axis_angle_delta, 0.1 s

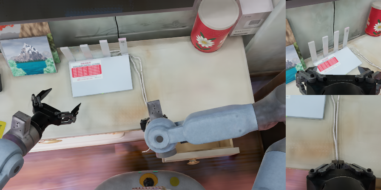R 351 -28 371, 33 6 -94, 17 -99 0, 3. L 401 237 558, 68 -39 -62, -50 -87 0, 103. Camera 122 14 1558, 26 -1 -97, -5 -100 0

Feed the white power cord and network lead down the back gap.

right position: 0.0 0.0 0.0; rotation: 0.10 0.71 0.70 0.1; gripper: 0.0
left position: 0.0 0.0 0.0; rotation: 0.80 -0.59 0.08 0.1; gripper: 10.4
